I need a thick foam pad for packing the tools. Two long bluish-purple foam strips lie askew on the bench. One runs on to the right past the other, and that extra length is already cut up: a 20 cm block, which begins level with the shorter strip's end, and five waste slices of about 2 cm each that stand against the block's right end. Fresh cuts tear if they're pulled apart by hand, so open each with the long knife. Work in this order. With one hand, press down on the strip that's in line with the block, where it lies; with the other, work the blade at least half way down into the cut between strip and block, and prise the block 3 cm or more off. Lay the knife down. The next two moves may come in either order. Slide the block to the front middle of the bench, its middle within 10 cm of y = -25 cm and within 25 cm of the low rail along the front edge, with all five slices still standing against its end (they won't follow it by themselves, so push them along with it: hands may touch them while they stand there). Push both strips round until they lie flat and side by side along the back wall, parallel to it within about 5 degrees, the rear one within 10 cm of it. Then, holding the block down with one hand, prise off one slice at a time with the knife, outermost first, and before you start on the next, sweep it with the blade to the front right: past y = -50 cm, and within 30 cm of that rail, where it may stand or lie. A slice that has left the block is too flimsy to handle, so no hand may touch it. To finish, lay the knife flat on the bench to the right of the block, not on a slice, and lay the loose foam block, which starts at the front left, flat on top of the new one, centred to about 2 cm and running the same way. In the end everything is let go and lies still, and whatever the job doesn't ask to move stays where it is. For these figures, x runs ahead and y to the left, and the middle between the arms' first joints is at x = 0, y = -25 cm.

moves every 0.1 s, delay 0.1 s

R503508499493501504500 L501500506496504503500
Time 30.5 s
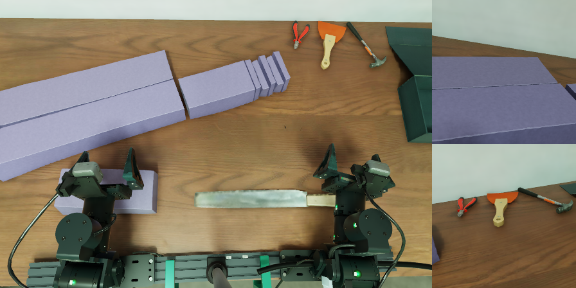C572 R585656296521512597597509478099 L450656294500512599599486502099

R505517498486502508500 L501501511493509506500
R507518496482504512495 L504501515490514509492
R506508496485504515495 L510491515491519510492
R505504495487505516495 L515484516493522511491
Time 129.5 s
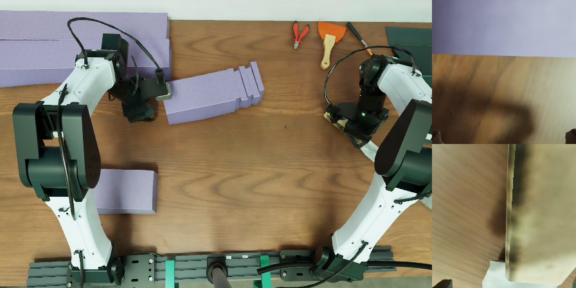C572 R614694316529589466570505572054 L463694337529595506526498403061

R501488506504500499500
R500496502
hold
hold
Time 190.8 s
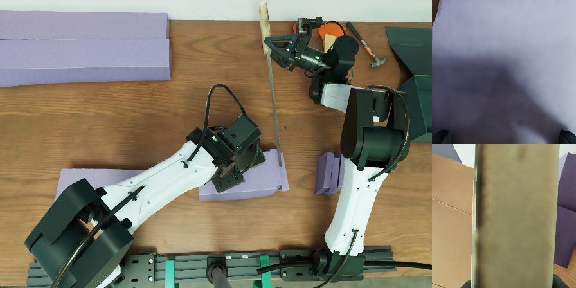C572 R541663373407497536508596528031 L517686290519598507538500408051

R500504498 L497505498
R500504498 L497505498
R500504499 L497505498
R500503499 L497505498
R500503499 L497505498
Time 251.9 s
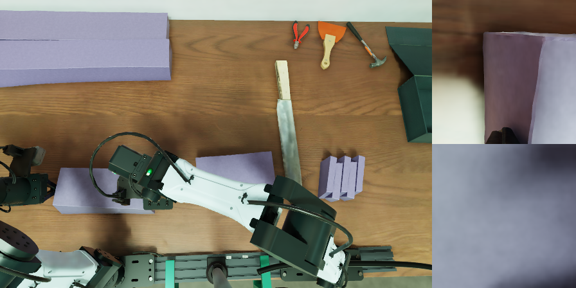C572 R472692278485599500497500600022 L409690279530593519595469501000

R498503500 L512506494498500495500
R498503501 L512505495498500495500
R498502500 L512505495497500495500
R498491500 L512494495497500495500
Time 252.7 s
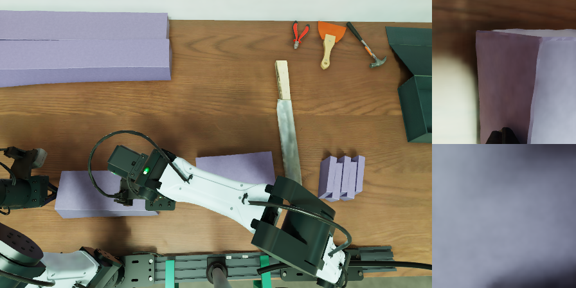C572 R475690277492600498498502600022 L412686276533593515594466503000

R490456504502500508500 L505468506503500498500
R493455505502500509500 L508470507502500498500
R495452505502500510500 L510470507503500498500
R500449507503500511500 L515472508503500498500
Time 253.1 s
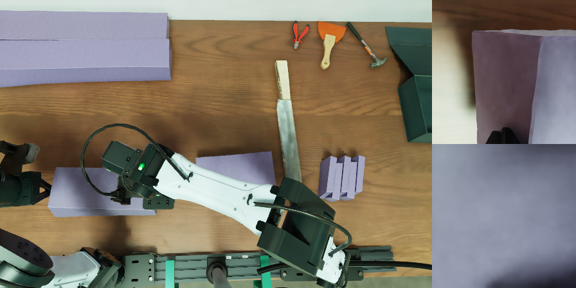C572 R476684277495600497498503600022 L413677277533593515594466503000

R503447509503500512500 L518473508503500498500
R510450511503499512500 L526475509503499498500
R516454512503498511500 L532477509503498497500
R525461511502497510500 L540481508502496496500
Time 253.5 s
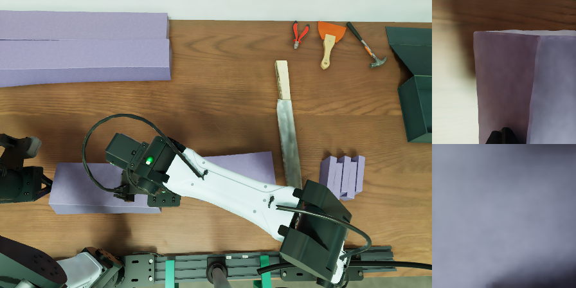C572 R480675278493600498499502600022 L417670278530594516595469501000

R533470509501496509500 L548485506501495494500
R526479503500495507500 L541491504500495493500
R527483502500495507500 L542494504500495492500
R531486500499494507500 L545495505500495492500
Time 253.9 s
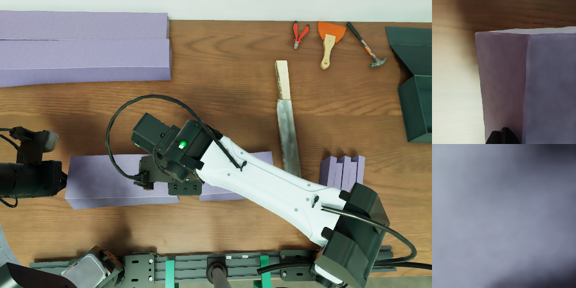C572 R491669283491600500499499600022 L428666280527595517596472501000

R532486501499495507500 L548495506501495492500
R532485502499494508500 L548494507501494492500
R534487500499494508500 L549495508501494492500
R536489499498494508500 L552496507500493492500
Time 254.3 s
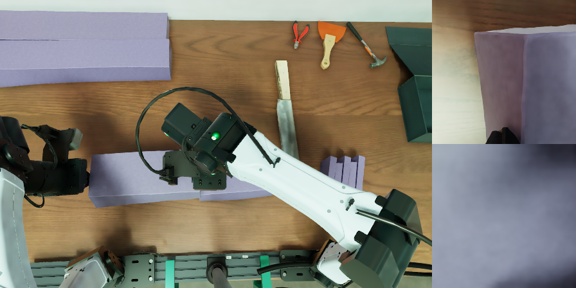C572 R504667286492600501498499600022 L441665281527595517596472502000

R522490496498494509500 L538496506500493492500
R522492495497493509500 L538496505500493492500
R527495494496493508500 L542497507500494492500
R534495496497493508500 L550496507501495492500
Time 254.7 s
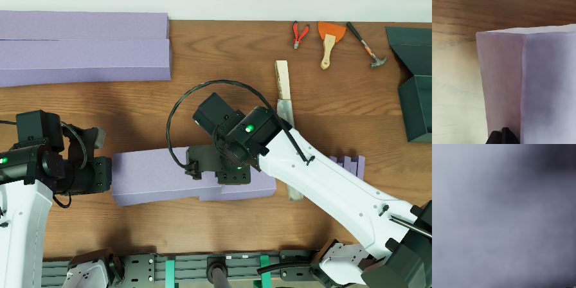C572 R515666289491600501497498600022 L453666282527595517596472504000

R522494493497494508500 L537495506500494492500
R522495492497493508500 L537496505499493492500
R526497492497493508500 L542497507500494493500
R530498492497493508500 L546497508500495493500
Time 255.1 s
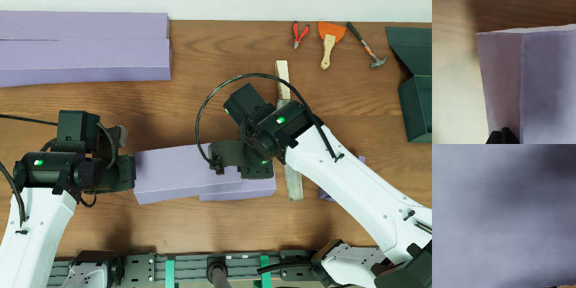C572 R527666292491600501496498600022 L464666283527595518596472506000

R531497492497493508500 L546497507499495493500
R530498491497493508500 L545498508499494494500
R522499490497493508500 L537498508499495495500
R518499489497493508500 L532497509499495495500
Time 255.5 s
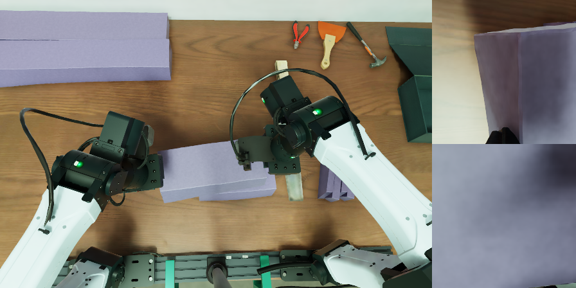C572 R540666294491600501495499600022 L477667284528594518595470506000

R515500488497494508500 L530496512500496496500
R515501488497495508500 L529494513501497496500
R512500487498495508500 L526492514503497496500
R510500487498495507500 L523488516504497496500
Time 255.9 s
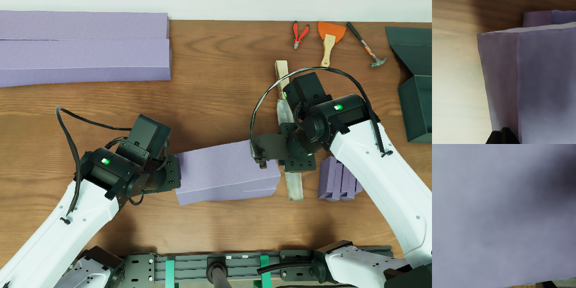C572 R547667295490599500494499600022 L485670283528595515595470509000

R508500487498496507500 L521488517505498497500
R506501488498496506500 L519487517505498497500
R503501487498497506500 L516486517505499496500
R502501486498497506500 L516486518505499496500
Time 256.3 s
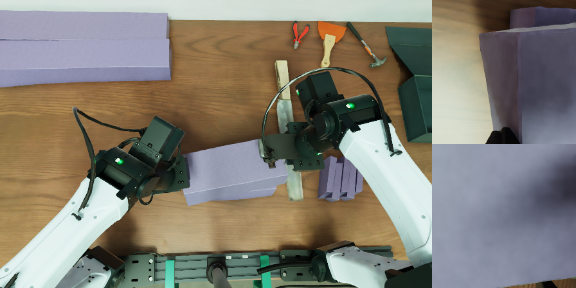C572 R550667295488599500492499600022 L489671283528595515595470511000

R503501486498498506500 L517487518506499496500
R505501487498498506500 L519487517506499496500
R503501487498498506500 L516487517505499497500
R499501486498498506500 L513487516505499497500
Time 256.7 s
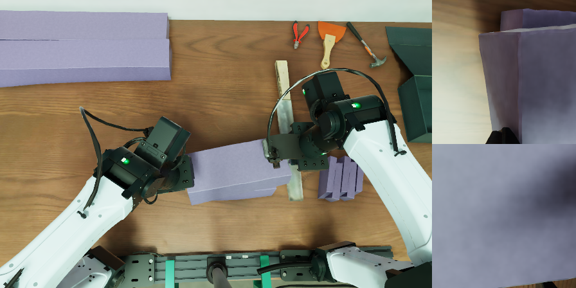C572 R553667296488599500491499600022 L491671283529595515595470511000

R497500486498498505500 L511486517505499497500
R497500486498498505500 L510486516506500497500
R497499487498499505500 L510486516506500497500
R497499487498499505500 L510486516506500497500
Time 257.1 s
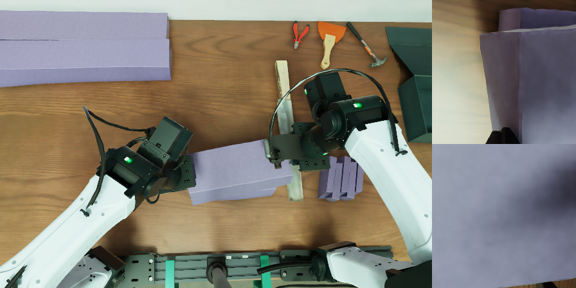C572 R553668295488599500491499600022 L492671284528595515595470511000

R496499490499499505500 L509488513504500497500
R494500493499498505500 L508491508503500497500
R494500495498499505500 L507494504501501496500
R493500497498499504500 L507495502500501496500
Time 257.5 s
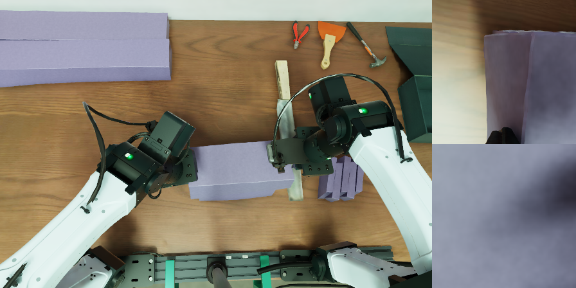C572 R554667293487599499490499600022 L492669287527594520595470511000

R494499498499500504500 L506495501500501496500
R494500498499500503500 L506496500500501496500
R494500498499500503500 L506496500500501496500
R493505499499500503500 L505501501500501497500
R492509499499500503500 L504506501500501497500
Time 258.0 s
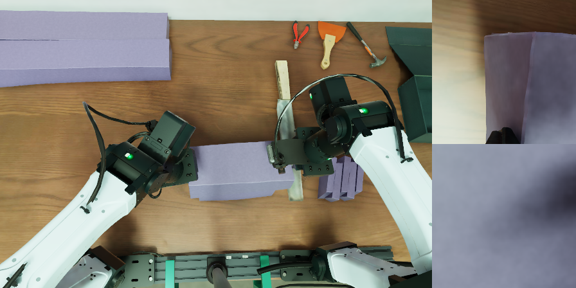C572 R554668292486599499490500600022 L492669288527594520595470511000

R492513499499500503500 L504511499499501497500
R491514500499500504500 L503517496497502497500
R490514499499500504500 L503521492495503497500
R490514499498500504500 L503522490495503497500
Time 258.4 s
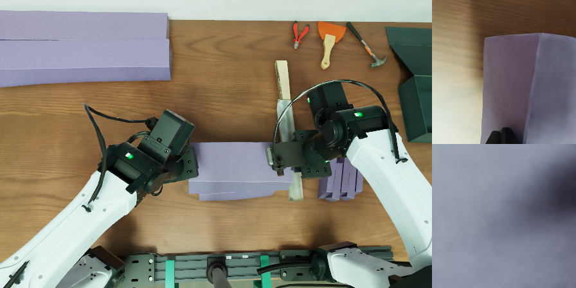C572 R555671292487599499490500600022 L492670290527593525594469511000

R490512499498500504500 L503520488495503497500
R490511499498500504500 L503519488494503497500
R490508499498499504500 L503515488494503497500
R490506499498499504500 L503513488494503497500
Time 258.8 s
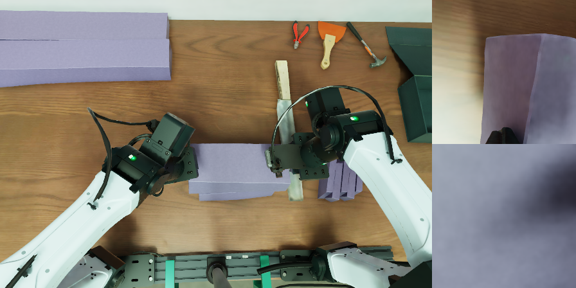C572 R555674292487599499490499600022 L492673291528593525594469511000

R494504500498499504500 L499511488495503497500
R499504501498500504500 L494510487495503497500
R503503501498500504500 L490510487495503497500
R507504502 L487509486495503498500
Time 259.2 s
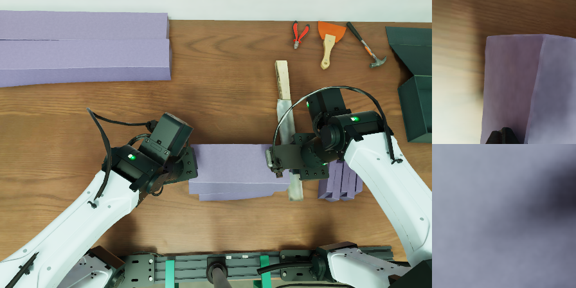C572 R555675292485599499491500600022 L492674290529593524594467512000

R511504502 L484509486496503500500
R515505502 L481509487497503501500
R520490503501499497500 L476496487499502503500
R525476503503499495500 L471483487501501505500
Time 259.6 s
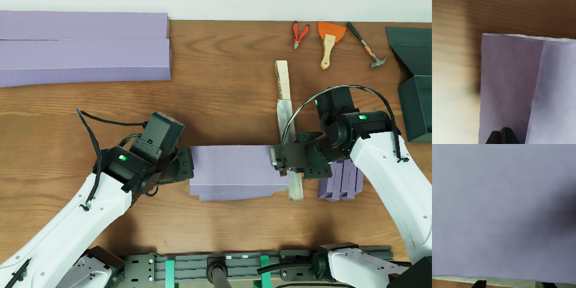C572 R555674292479598498490500600022 L491672289535591522592463510000

R523462508508499495500 L474470491505501505500
R520453514514499495500 L480459500510501503500
R517457512513499495540 L484463502510501503540
R515464510511500494540 L484472501509500505540
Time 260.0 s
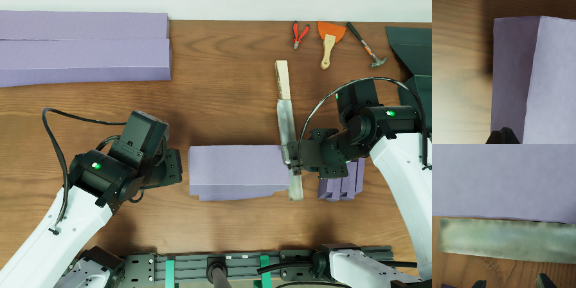C572 R559663292478597502490496599033 L487661287535590525592462507008

R513479509507500494526 L485488500505499506540
R513488507505501494508 L485498500503499506531
R513494506503501494500 L486504499501499506521
R513495506503502494500 L486504499500499506506
